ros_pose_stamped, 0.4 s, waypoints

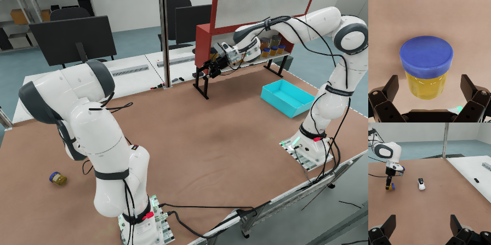R 476 -29 379, 19 86 -47, 98 -22 0, 88. L 263 554 31, -36 -25 -90, 9 -97 23, 88. Camera -399 491 950, 66 -31 -69, -42 -91 1
right_pose: {position: {x: 0.4756, y: -0.0288, z: 0.3786}, orientation: {x: -0.668, y: -0.536, z: -0.402, w: 0.323}}
right_gripper: {position: 0.0882}
left_pose: {position: {x: 0.2628, y: 0.5542, z: 0.0305}, orientation: {x: 0.974, y: 0.024, z: -0.188, w: 0.124}}
left_gripper: {position: 0.0882}

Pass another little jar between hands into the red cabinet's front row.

right_pose: {position: {x: 0.4765, y: -0.0280, z: 0.3781}, orientation: {x: -0.670, y: -0.534, z: -0.402, w: 0.322}}
left_pose: {position: {x: 0.2666, y: 0.5542, z: 0.0245}, orientation: {x: 0.976, y: 0.029, z: -0.185, w: 0.113}}
left_gripper: {position: 0.0842}
